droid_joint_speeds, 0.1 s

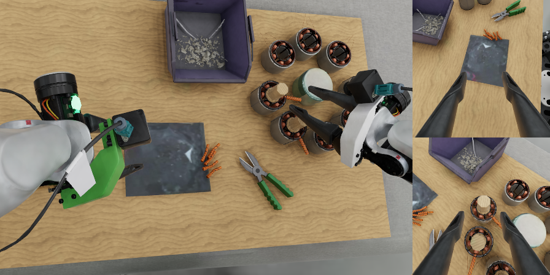R joints -71 -60 102 -1 77 -4 0, 327 -164 116, 62 49 -61, 63 -78 0, 40. L joints -93 50 -125 -6 -65 -18 -9, 263 89 140, 13 -78 -62, -99 -17 1, 40. Camera 161 202 712, 18 -33 -93, -10 -94 32

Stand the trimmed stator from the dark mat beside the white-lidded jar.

[-0.01, -0.04, 0.00, -0.05, 0.00, -0.01, 0.00, 0.00, 0.00, 0.00, 0.00, 0.00, 0.00, 0.00, 0.00, 0.00]
